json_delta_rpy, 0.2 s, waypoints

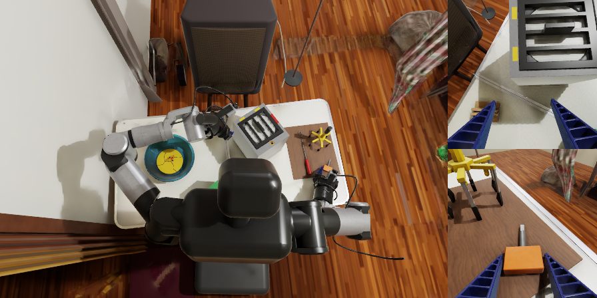R 300 -503 25, 86 -34 -38, -37 -93 0, 54. L 421 27 306, 35 -48 -81, -82 -57 -2, 72. Camera -45 28 1403, 31 1 -95, 2 -100 -1

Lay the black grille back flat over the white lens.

{"right": {"position": {"x": -5.6, "y": 4.0, "z": 7.6}, "rotation": {"roll": 0.0, "pitch": -0.3, "yaw": 0.0}, "grip": 0.54}, "left": {"position": {"x": 0.1, "y": 0.0, "z": 0.1}, "rotation": {"roll": -0.1, "pitch": 0.0, "yaw": 0.0}, "grip": 0.69}}
